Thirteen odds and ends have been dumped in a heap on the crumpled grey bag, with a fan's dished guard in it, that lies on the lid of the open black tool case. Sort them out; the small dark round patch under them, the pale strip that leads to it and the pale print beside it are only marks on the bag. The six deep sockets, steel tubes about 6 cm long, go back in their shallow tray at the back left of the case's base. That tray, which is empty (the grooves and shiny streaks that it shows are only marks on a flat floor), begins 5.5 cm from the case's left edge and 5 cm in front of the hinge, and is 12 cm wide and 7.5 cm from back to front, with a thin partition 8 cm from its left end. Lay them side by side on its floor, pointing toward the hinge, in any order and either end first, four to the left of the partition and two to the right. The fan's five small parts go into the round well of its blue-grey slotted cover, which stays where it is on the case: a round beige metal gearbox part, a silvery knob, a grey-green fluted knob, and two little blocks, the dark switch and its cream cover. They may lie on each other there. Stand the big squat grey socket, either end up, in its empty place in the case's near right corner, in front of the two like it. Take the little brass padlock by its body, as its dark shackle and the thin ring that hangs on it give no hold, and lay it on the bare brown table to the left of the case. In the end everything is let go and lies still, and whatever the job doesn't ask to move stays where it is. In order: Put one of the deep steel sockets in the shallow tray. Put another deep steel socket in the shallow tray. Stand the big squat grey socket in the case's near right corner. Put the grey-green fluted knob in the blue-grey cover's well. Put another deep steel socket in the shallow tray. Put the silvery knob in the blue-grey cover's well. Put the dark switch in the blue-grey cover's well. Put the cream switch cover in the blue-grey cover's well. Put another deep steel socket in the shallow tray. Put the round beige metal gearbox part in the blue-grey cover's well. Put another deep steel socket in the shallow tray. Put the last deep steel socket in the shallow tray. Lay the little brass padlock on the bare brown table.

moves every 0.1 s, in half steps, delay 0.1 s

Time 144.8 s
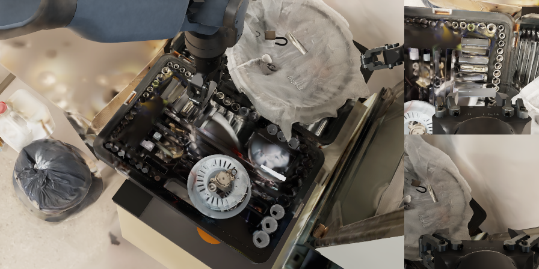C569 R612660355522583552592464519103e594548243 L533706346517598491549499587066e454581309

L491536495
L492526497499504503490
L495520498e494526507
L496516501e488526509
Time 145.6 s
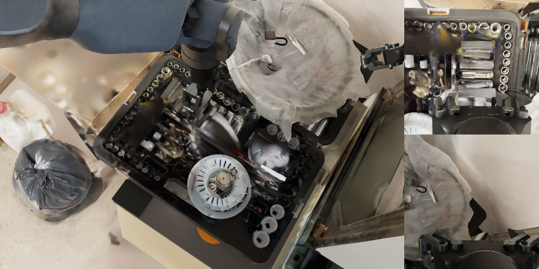C569 R612660355522583552592464519103e594548243 L532715344516598490553500585066e454588311

L496512500499502503490e493520505
L496506501e491518504
hold
L500498504
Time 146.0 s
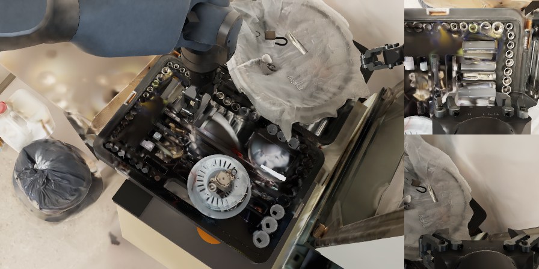C569 R612660355522583552592464519103e594548243 L531717344514598489554501584066e453591311

hold
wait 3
L500504500
L500510500
L499510498
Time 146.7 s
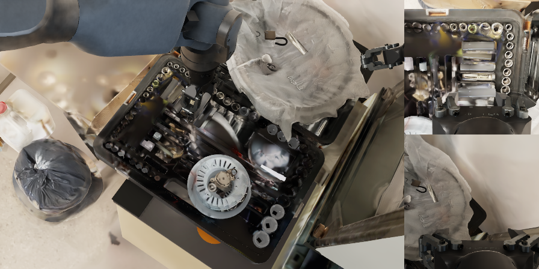C569 R612660355522583552592464519103e594548243 L531718344514598489554501584066e453591312

L500508500
L500504500502500499514e488514503
Le486514503
L502500495
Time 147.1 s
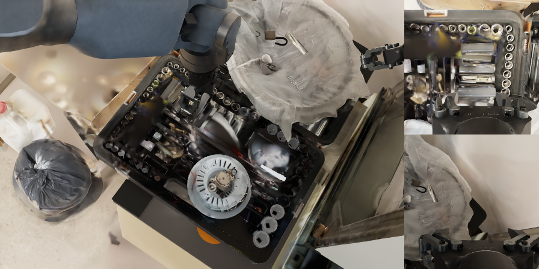C569 R612660355522583552592464519103e594548243 L531718345514599491554500584071e452593312

L502498495497500499493
L499494498498500501491
L499488503500500500493
L499472503
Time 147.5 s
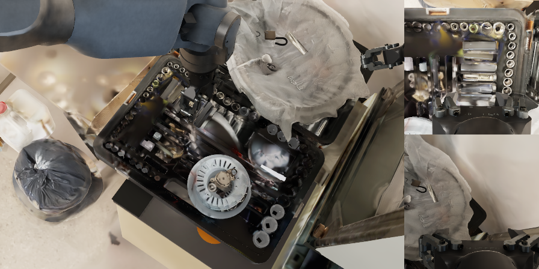C569 R612660355522583552592464519103e594548243 L531718344515598489554501584070e451593312

L496458501
L500448504502496499500
L502446506504492499500
L516432513506484493500e471474492
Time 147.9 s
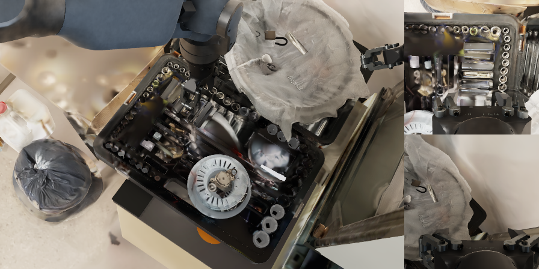C569 R612660355522583552592464519103e594548243 L530708345515598491551500586069e448587311

L530420522509474490500e472470490
L543418528510470487500
L548424528510470487500
L545436532510470487500
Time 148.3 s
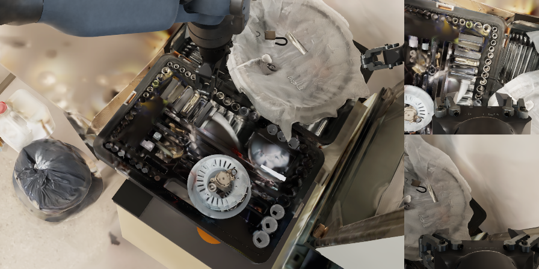C569 R612660355522583552592464519103e594548243 L538692351524597501530491595069e445582309

L545442532509470486500e506470489
L543456528507468484505e509470490
L537464533508470488505
L536476526507470486505
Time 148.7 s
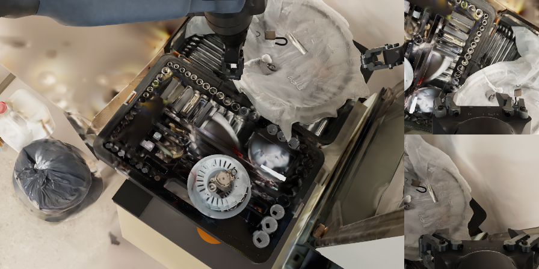C569 R612660355522583552592464519103e594548243 L546683358532594512509485598072e445579308

L542478524506470483500
L539492521503472481500e511496500
L540498525503472481500e520488496
L534504532506472483500
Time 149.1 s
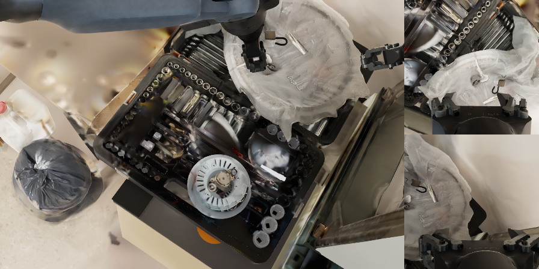C569 R612660355522583552592464519103e594548243 L555679363540589523483482597075e446581309

L539512527503472480500
L539526521501472480500e520520507
L542526524502472478500e528518506
L538536530503474480500
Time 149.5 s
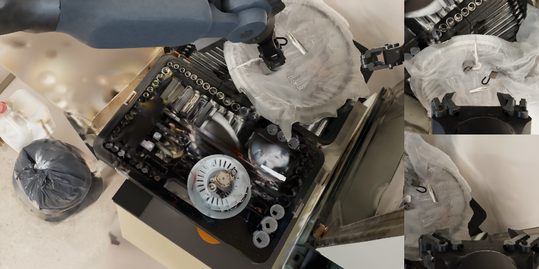C569 R612660355522583552592464519103e594548243 L564682371548580536458485589075e449587310

L538550530500476478500
L525536514499486487500
L524534516499488487500
L535532527501484482500
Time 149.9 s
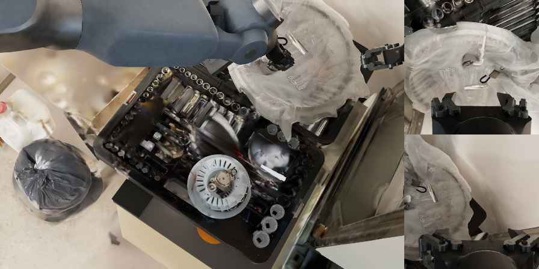C569 R612660355522583552592464519103e594548243 L571689376552573544444490583075e454595312

L526546517499484486500
L521534515500490489500
L520522518501494493500
L517520515500494496500e509540501
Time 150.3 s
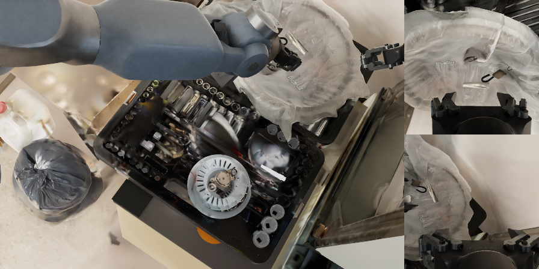C569 R612660355522583552592464519103e594548243 L575696379554569548438495578075e457603313

L514514514500494496500e504540500
L510514509499496496500
L507510508499498496500
L509506507
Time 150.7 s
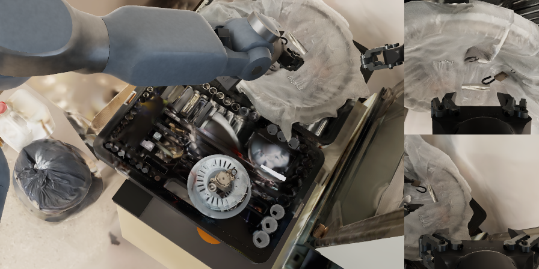C569 R612660355522583552592464519103e594548243 L578700382555568549435498576075e459609313

L507508508501498497500
L509508505
L506510504499498498500
L504504505e497522499
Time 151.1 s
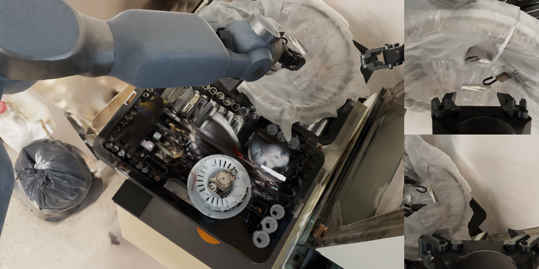C569 R612660355522583552592464519103e594548243 L579701383555567550434498575075e460611313

Le496518500
hold
hold
hold
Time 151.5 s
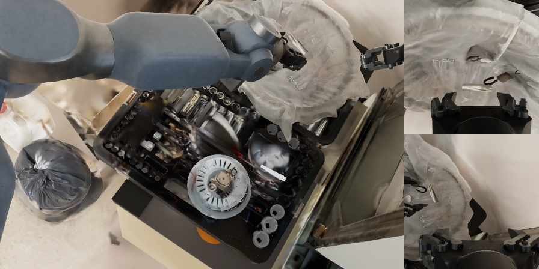C569 R612660355522583552592464519103e594548243 L579701383555567550434499575075e462614313

L510512513496500506500
L520522522494502511500
L517514521495500509500
L505514524
L507518519
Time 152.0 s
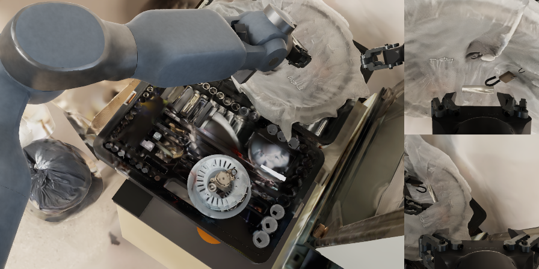C569 R612660355522583552592464519103e594548243 L583705387552571547434498575075e468615312

L510522509
L507516508
L506512509
L505510507
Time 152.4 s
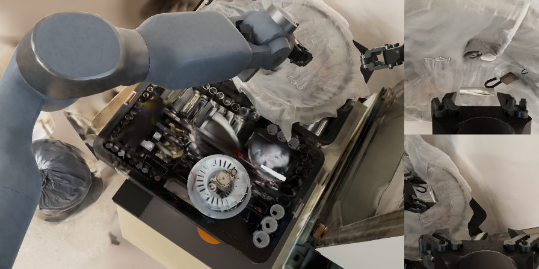C569 R612660355522583552592464519103e594548243 L585707388552571547434498575075e472617311

L504512505
L504512505e505518496
L504512505e505518496
L504508500
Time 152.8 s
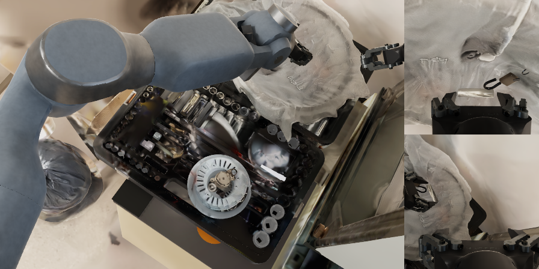C569 R612660355522583552592464519103e594548243 L585709390551572547434497575075e473619310

L504502499500502500471
L504500499500502500471
L502500499500500500479
L502500499500500500481
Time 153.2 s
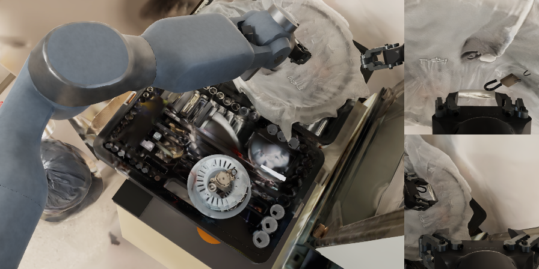C569 R612660355522583552592464519103e594548243 L586710390552572547434498575066e474620310

L501500497500500500481
L501500497500500500481
L502492499
L502486499
L500472500501502502490
L499460503
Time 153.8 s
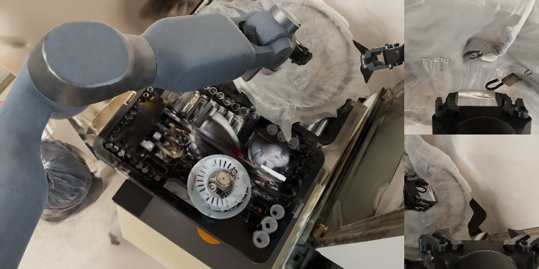C569 R612660355522583552592464519103e594548243 L586709389551572546435497576066e473617310

L490428497503508507490
L482406488503514514490
L470394480503518518490
L459406467502522521490
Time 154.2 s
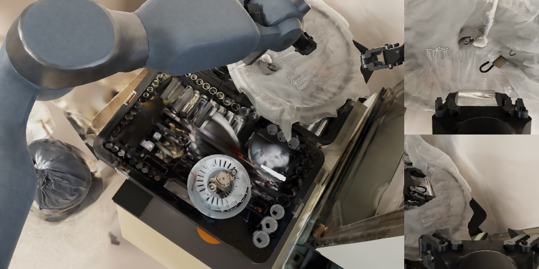C569 R612660355522583552592464519103e594548243 L582692386548577543442491581066e469606311

L450418462503524525490
L448426461501526525490e479392485
L451442459501528525490e491394478
L444452468504526526490
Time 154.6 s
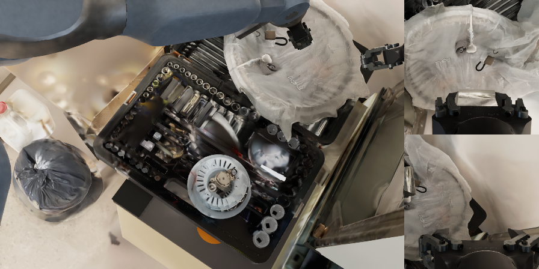C569 R612660355522583552592464519103e594548243 L573680379542584535458483589066e464589310

L447468463499526524490
L447476465498526522490e503424471
L446486468499528524490e512426465
L446492468501530523490
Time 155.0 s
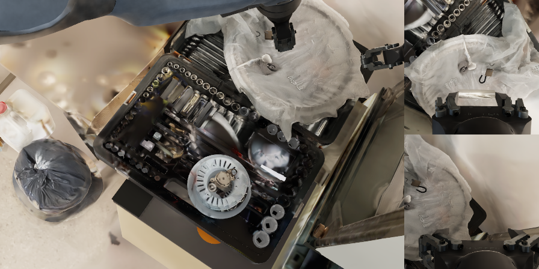C569 R612660355522583552592464519103e594548243 L561674370531592526484478596066e463573304

L448508467497528520490
L447520465496528521490e512468480
L450530466496528521490e517474483
L450532466496530521490
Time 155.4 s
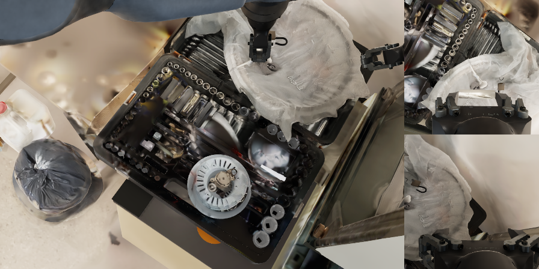C569 R612660355522583552592464519103e594548243 L552677363523596518505480598066e465566301

L468522480496516512490
L472526483497514508490
L464538475496522510490
L464538475494516511490
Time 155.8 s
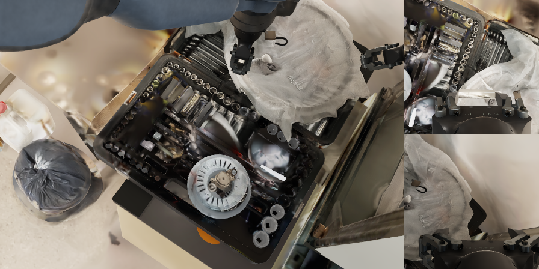C569 R612660355522583552592464519103e594548243 L543685357515598511525485596066e466565300

L469544476496514510490e491522514
L469552476496518510490e486528519
L468560468491518510490
L470560473493518509490
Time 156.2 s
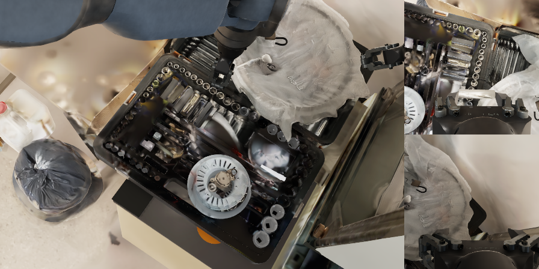C569 R612660355522583552592464519103e594548243 L538693352509599507536490593066e465569302

L468562478495516509490
L471558477492516507490e487540522
L481538484496510506490e480538521
L494530491496504501490
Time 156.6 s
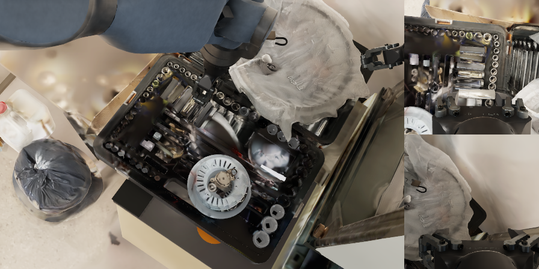C569 R612660355522583552592464519103e594548243 L531706348503600502547497588066e465575305

L500530494496506501490
L494532496497506503490
L493526499e488530513
L496518500501504502490e482532514
